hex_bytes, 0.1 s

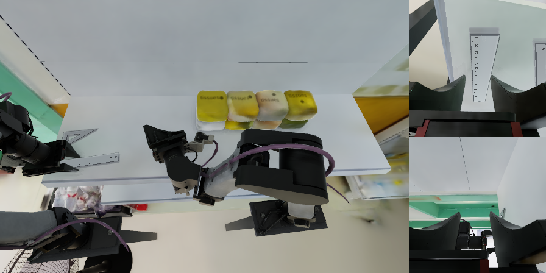R -133 489 267, -40 1 91, 1 100 0, 51. L -392 594 203, 1 100 1, -19 -1 98, 43. Camera 618, 5 88 47, 100 -5 0

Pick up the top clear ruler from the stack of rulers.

8008008008008008006B3800800800800800800853
